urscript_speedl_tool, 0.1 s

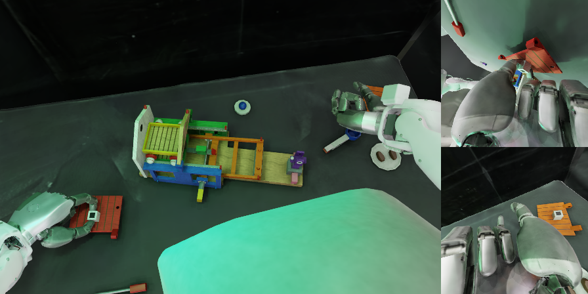R 321 707 486, -12 12 99, 87 -47 16, 33, tips -48 -73 199, -45 -115 199, -25 -78 97, -5 -81 91, 14 -86 82. L -293 757 172, 43 90 12, -4 -11 99, 17, tips -44 81 193, -44 108 194, -27 76 99, -5 78 94, 13 84 84. Camera 799, 0 91 42, 100 0 0

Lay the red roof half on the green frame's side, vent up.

speedl(in_tool([-0.112, 0.110, -0.007, -0.43, -0.46, 0.76]), a=5) # right
rq_move(160) # right
set_thumb([0.000, 0.000, 0.000]) # right
set_index([0.000, 0.000, 0.000]) # right
set_middle([0.000, 0.000, 0.000]) # right
set_ring([0.000, 0.000, 0.000]) # right
set_little([0.000, 0.000, 0.000]) # right
speedl(in_tool([0.000, 0.000, 0.000, 0.00, 0.00, 0.00]), a=5) # left
rq_move(250) # left
set_thumb([0.000, 0.000, 0.000]) # left
set_index([0.000, 0.000, 0.000]) # left
set_middle([0.000, 0.000, 0.000]) # left
set_ring([0.000, 0.000, 0.000]) # left
set_little([0.000, 0.000, 0.000]) # left
